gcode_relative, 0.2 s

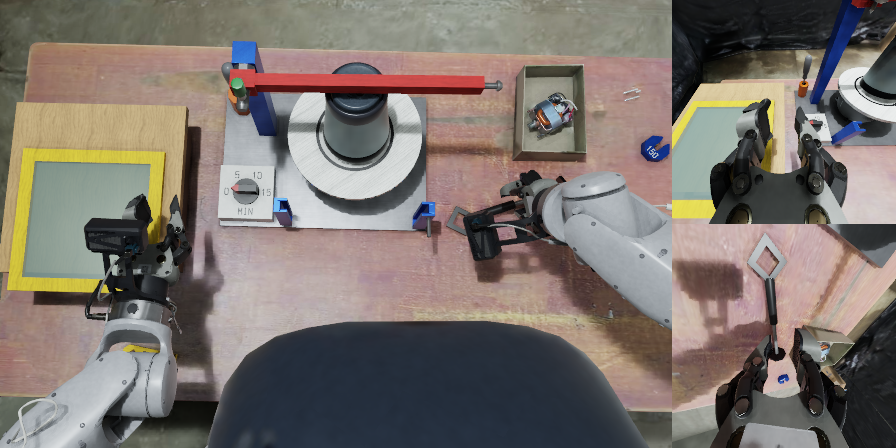R 407 -261 83, 29 14 -95, 89 32 32, 28. L 360 270 208, 97 0 -26, 0 -100 0, 30. Camera 188 23 1067, 17 0 -98, 3 -100 0

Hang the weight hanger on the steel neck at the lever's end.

T1 G91 G1 X0.8 Y0.9 Z-2.9 A-1.3 B0.1 C0.1 S28.4
T2 G91 G1 X0.2 Y-0.5 Z0.1 A0.0 B0.0 C-0.1 S31.5
